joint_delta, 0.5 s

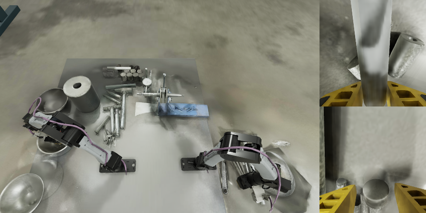R joints -113 94 51 -48 0 51, -100 -466 18, 1 1 -100, -27 96 1, 45. L joints 65 115 86 -61 0 -22, 156 569 47, -1 -1 -100, 100 -6 -1, 24. Camera -193 20 969, 52 -3 -85, -3 -100 2

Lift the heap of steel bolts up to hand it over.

R499500500505500500500 L500497484515507511511
